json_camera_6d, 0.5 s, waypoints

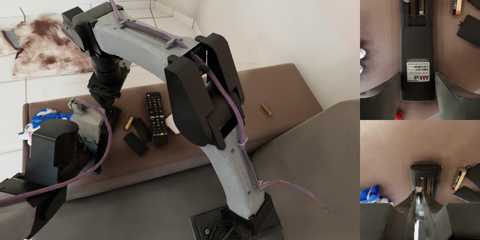R -198 -42 590, -17 39 90, 95 31 5, 10. L -223 78 562, 7 -31 95, 96 29 3, 46. Camera 586, 16 -44 -89
{"right": {"position": [-0.198, -0.042, 0.590], "rotation": [0.261, -0.868, 0.423, 0.950, 0.310, 0.050], "gripper": 0.010}, "left": {"position": [-0.223, 0.078, 0.562], "rotation": [0.281, -0.906, -0.316, 0.957, 0.288, 0.026], "gripper": 0.046}}

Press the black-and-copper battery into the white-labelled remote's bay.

{"right": {"position": [-0.194, -0.034, 0.601], "rotation": [0.269, -0.871, 0.412, 0.953, 0.302, 0.014], "gripper": 0.000}, "left": {"position": [-0.224, 0.081, 0.563], "rotation": [0.281, -0.910, -0.304, 0.957, 0.289, 0.017], "gripper": 0.000}}
